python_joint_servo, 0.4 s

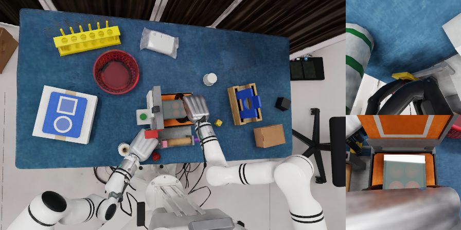R joints 98 -99 3 -92 15 72 -30, 426 15 94, -5 50 -87, 99 10 0, 69, tips -14 86 132, -28 142 148, -26 72 85, -38 80 64, -56 81 57. L joints -42 -89 9 -103 62 59 45, 281 125 22, -31 -38 -87, 77 -63 0, 0, tips 18 100 101, 46 110 131, 41 79 83, 54 82 67, 68 86 54. Camera 348 258 949, 6 -25 -97, 0 -97 25
right.servo_j([1.710, -1.734, 0.060, -1.607, 0.265, 1.252, -0.519])
right.gripper.move(0.069)
right.move_thumb(-0.014, 0.086, 0.132)
right.move_index(-0.028, 0.142, 0.148)
right.move_middle(-0.026, 0.072, 0.085)
right.move_ring(-0.038, 0.080, 0.064)
right.move_little(-0.056, 0.081, 0.057)
left.servo_j([-0.732, -1.550, 0.155, -1.806, 1.087, 1.031, 0.780])
left.gripper.move(0.000)
left.move_thumb(0.018, 0.100, 0.101)
left.move_index(0.046, 0.110, 0.131)
left.move_middle(0.041, 0.079, 0.083)
left.move_ring(0.054, 0.082, 0.067)
left.move_little(0.068, 0.086, 0.054)

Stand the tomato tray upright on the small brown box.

right.servo_j([1.710, -1.737, 0.060, -1.606, 0.263, 1.256, -0.517])
right.gripper.move(0.045)
left.servo_j([-0.731, -1.552, 0.157, -1.802, 1.085, 1.028, 0.777])
left.move_index(0.046, 0.109, 0.131)
